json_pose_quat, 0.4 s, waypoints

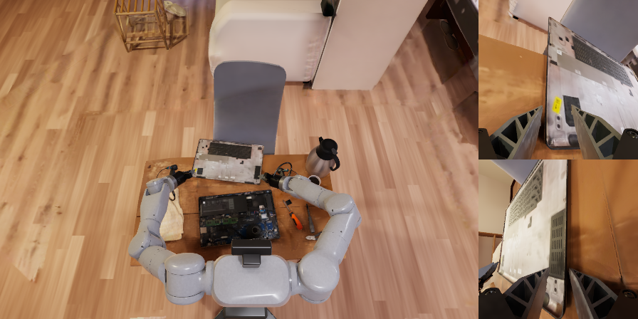R 532 -77 17, 45 68 -58, -9 -62 -78, 21. L 564 291 21, 66 -48 -58, -12 -82 55, 31. Camera -82 29 1374, 47 1 -88, 0 -100 -1
{"right": {"position": [0.532, -0.077, 0.017], "rotation": [0.415, -0.879, 0.141, -0.189], "gripper": 0.021}, "left": {"position": [0.564, 0.291, 0.021], "rotation": [0.292, 0.887, 0.049, 0.354], "gripper": 0.031}}

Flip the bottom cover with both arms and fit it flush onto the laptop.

{"right": {"position": [0.531, -0.072, 0.024], "rotation": [0.451, -0.861, 0.145, -0.188], "gripper": 0.020}, "left": {"position": [0.563, 0.288, 0.024], "rotation": [0.295, 0.887, 0.049, 0.353], "gripper": 0.030}}
